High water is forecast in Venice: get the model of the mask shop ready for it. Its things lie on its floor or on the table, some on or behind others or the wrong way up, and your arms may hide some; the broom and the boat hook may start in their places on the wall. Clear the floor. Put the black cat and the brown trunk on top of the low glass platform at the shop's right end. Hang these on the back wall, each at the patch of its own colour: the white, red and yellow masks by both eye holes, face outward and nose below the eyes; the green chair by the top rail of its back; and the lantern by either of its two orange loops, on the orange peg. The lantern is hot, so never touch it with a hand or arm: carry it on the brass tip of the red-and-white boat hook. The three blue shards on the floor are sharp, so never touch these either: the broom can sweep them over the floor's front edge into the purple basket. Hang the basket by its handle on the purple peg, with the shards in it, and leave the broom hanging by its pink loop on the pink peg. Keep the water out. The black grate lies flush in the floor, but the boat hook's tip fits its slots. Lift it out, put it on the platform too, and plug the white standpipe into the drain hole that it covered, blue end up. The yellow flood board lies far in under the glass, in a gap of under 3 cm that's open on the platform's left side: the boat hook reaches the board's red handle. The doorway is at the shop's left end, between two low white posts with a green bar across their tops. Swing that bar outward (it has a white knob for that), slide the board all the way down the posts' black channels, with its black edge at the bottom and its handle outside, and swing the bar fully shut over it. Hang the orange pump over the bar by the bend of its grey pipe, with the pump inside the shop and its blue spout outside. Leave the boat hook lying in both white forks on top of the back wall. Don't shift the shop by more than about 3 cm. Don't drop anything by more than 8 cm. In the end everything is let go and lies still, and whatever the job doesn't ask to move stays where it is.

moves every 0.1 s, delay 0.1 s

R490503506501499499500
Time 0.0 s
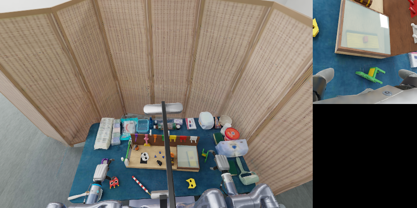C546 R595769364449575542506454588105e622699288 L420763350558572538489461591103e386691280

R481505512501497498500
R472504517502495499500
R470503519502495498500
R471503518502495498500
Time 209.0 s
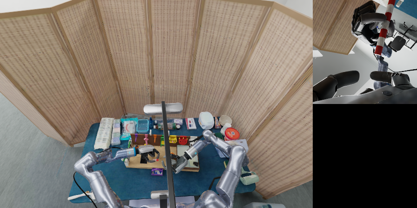C546 R508719349411503546464557426017e600677330 L496744357563538432576488564012e414677330

R521505516516501488500 L525495506494490497492
R521505517517500488500 L528494506492487496492
R522507519517501488500 L528493504491486494492
R522507519516501488500 L526494503492486493492
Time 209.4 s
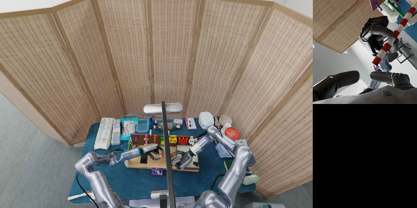C546 R516722356413506548474578443017e601667325 L505743361575530441564490576012e414678330

R522507519516500488505 L525494501492486491492
R522507519517499489505 L523494501492485490492
R523507519516499489508 L521494501492485490492
R524507519516500488507 L520493501493486489492
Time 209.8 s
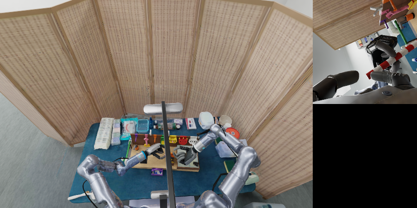C546 R525725364414508550488592464019e602660321 L514742364589517457544490589012e413687330

R524507519517500488509 L517494502494488489492
R524507518517500489507 L514495503494489491492
R525507517516500489510 L510496505496491493492
R526506516516499489509 L508496505497494494492
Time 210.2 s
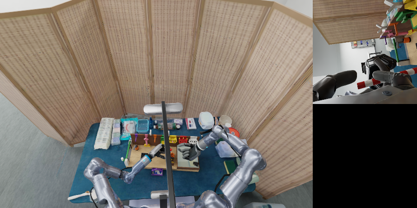C546 R534728371415509551503599488027e602655316 L521740366596503473527492596012e415698331

R526505516517499489511 L503498503499497497492
R526505515517499489509 L500498502
R525504513517499490511
R526504513517499490509
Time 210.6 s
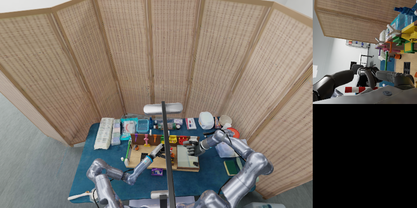C546 R544730378415508552517598512038e603651310 L522740367597499477523493597012e417702331

R526503511517498490511
R525502510517498490509
R525502508518499491511
R525502506518499491509
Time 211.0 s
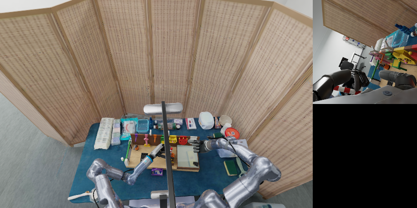C546 R555731383414506551529588537048e604647303 L522740367597499477523493597012e417702331

R526501503518499491511
R525499502518498491508
R525499500518498492509
R524499498518498492507
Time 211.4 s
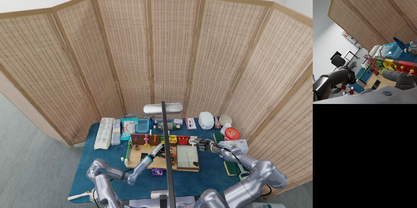C546 R565732384414502550537572559058e605645298 L522739367597499477523492597012e417702331

R524499494518499492506
R524497493518499493505
R524496491518500494500
R524497487518500494500
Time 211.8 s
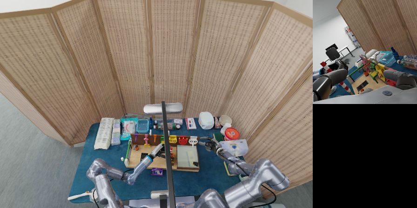C546 R573731383412499548541552575061e605645297 L522739367597499477523492597012e417702331

R523496483519500495500e522525487
R523496480519500494500e523529483
R523494477519500494500
R521494476517500495500
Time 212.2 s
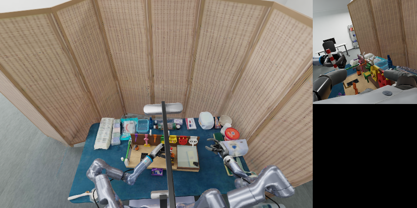C546 R584730375411493546543523587062e614656292 L522739367597499477523492597012e417702331

R514497483511500497500
R511497486508500498500
R510496485508500497500
R511499485507501497500
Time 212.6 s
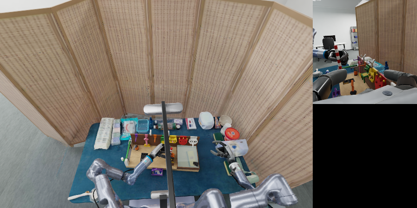C546 R590728368411489544544506590062e619665287 L522739367597499477523492597012e417702331

R508499488506500498500
R505499493504500499500
R504499494503500499500
R504499494503500499500
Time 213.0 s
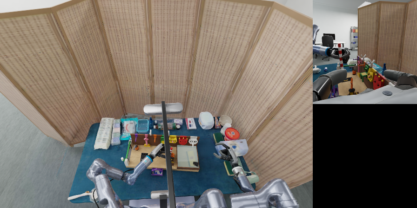C546 R593728364411487543544498590062e621669284 L522739367597499477523492597012e417702331

R504499493
R504499494502501500500
R504499494503501499500
R504500494503500499500
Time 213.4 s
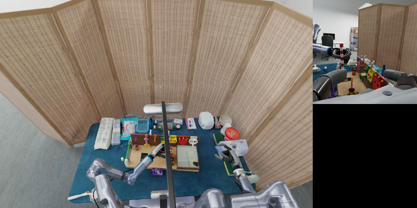C546 R595727362411486543544495589062e621670283 L522739367597499477523492597012e417702331

R503500495
R502500498
hold
hold
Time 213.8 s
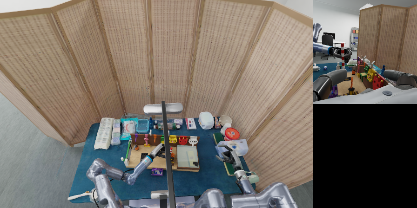C546 R596727361411486543544493589062e622672282 L522739367597499477523492597012e417702331

hold
L501498499500497498492
L503497499500494496492
L504496497499494495492
L503496498499495495492
L504498503500497497492
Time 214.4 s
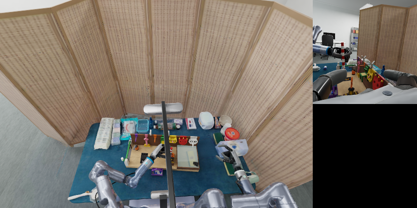C546 R596727361411486543544493589062e622672282 L522738367598495483516490598012e418707331

L505500506
L505500509
L506501509
L506501509
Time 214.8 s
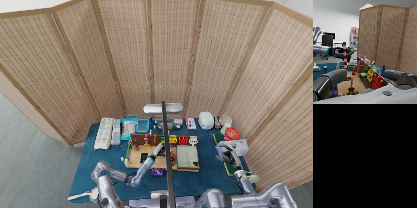C546 R596727361411486543544493589062e622672282 L524738370599493486513490599012e420709331

L506501509
L504497505
L502494501
L501492499
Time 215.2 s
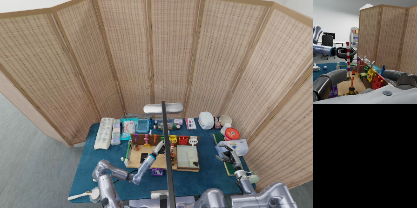C546 R596727361411486543544493589062e622672282 L525737373599493486513490599012e421708332

L501492498
L501489498
L501486499
L501485499
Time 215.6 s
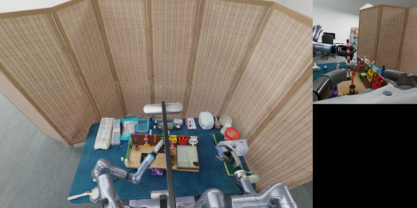C546 R596727361411486543544493589062e622672282 L525733373599493486513490599012e421705333

L501485498
L501485498
L501484499
L491486505499497500492
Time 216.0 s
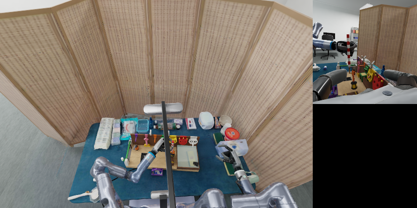C546 R596727361411486543544493589062e622672282 L525727373599493486513490599012e419700333

L482488509499495500492
L475494513500495500492
L473499514500495500492
L471501514500494500492
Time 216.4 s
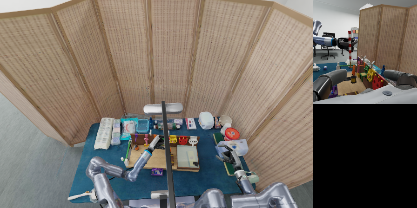C546 R596727361411486543544493589062e622672282 L519723377599492492508490599012e416696332

L471501513500494500492
L472498512500494501492
L474497511500493501492
L484498507500496500492
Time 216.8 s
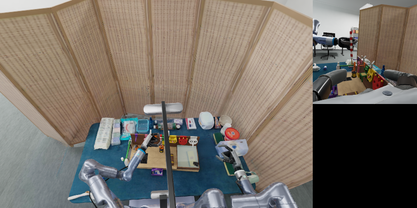C546 R596727361411486543544493589062e622672282 L505723383600493502497490599012e409694327

L487497506499496500492
L486496506500495500492
L486495506500495499492
L489497505500497500492
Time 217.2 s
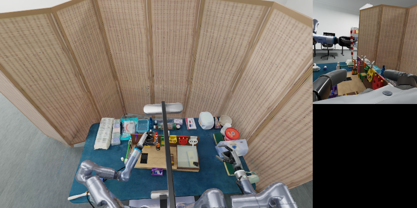C546 R596727361411486543544493589062e622672282 L498721386599493509490490599012e406692325

L494498502
L497498503499498500492
L498498504
L498497505500498500492
